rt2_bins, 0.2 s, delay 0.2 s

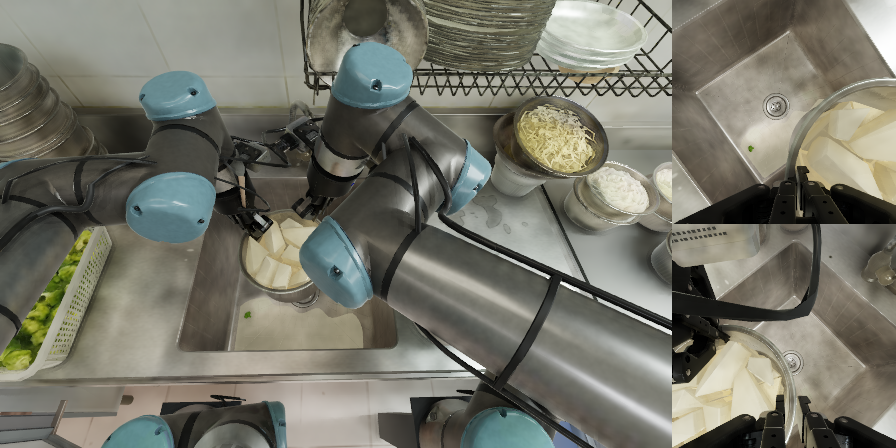R 383 15 264, 10 23 -97, 73 -68 -8, 15. L 364 140 214, -3 -8 -100, -57 -81 9, 4. Camera 62 -10 746, 52 -2 -85, -2 -100 1

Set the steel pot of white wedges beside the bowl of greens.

0 130 130 118 128 128 128 211 128 128 128 128 128 128 255
